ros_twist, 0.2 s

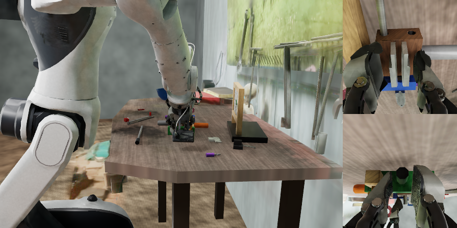R 353 -80 20, 8 50 -86, -99 16 1, 23. L 363 63 40, 0 -1 -100, -98 18 0, 33. Camera 214 -1083 336, 10 97 -24, 99 -11 0

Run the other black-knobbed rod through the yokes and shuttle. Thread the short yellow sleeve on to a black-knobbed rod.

right_twist: {linear: {x: -0.020, y: -0.061, z: 0.153}, angular: {x: 0.01, y: 0.01, z: 0.00}}
right_gripper: {position: 0.023}
left_twist: {linear: {x: -0.005, y: 0.010, z: 0.166}, angular: {x: 0.00, y: 0.00, z: 0.00}}
left_gripper: {position: 0.034}
